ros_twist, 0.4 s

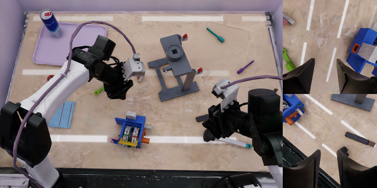R 202 -198 199, 49 54 -68, 62 -77 -16, 31. L 332 79 106, 2 -58 -82, -96 -24 15, 41. Camera 1 -10 907, 37 3 -93, 2 -100 -2

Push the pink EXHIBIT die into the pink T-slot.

right_twist: {linear: {x: 0.018, y: -0.097, z: 0.064}, angular: {x: -0.07, y: -0.16, z: -0.41}}
right_gripper: {position: 0.032}
left_twist: {linear: {x: 0.028, y: -0.018, z: -0.010}, angular: {x: 0.10, y: -0.13, z: 0.43}}
left_gripper: {position: 0.041}
